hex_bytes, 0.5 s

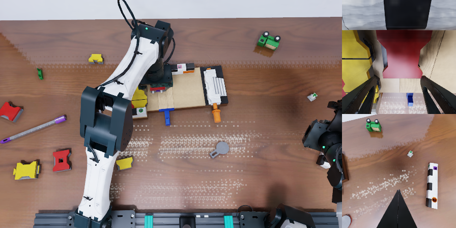R 367 589 191, 24 70 68, 94 0 -33, 0. L -68 731 371, -2 100 -5, 100 2 10, 63. Camera 794, -2 93 35, 100 2 0

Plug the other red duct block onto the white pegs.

800800800800800800FFF87A53D6C07F09B8718144
